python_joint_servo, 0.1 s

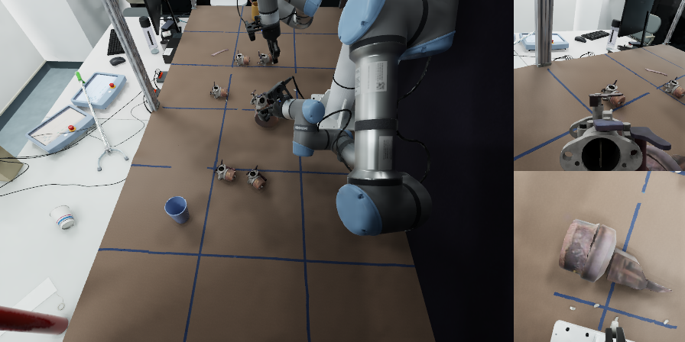R joints 30 -28 106 -131 118 50, 338 17 318, -16 0 -99, 27 -96 -4, 7. L joints -21 -84 -117 -165 -76 -39, 380 230 239, 55 -65 -52, -66 -72 20, 66. Camera 364 1093 1017, 3 -56 -83, -100 -4 -1
right.servo_j([0.531, -0.481, 1.853, -2.289, 2.068, 0.871])
right.gripper.move(0.007)
left.servo_j([-0.369, -1.469, -2.035, -2.881, -1.326, -0.687])
left.gripper.move(0.066)

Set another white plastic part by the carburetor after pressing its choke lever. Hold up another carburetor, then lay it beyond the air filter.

right.servo_j([0.626, -0.333, 1.689, -2.338, 2.205, 0.983])
right.gripper.move(0.000)
left.servo_j([-0.390, -1.631, -1.938, -3.016, -1.240, -0.539])
left.gripper.move(0.026)
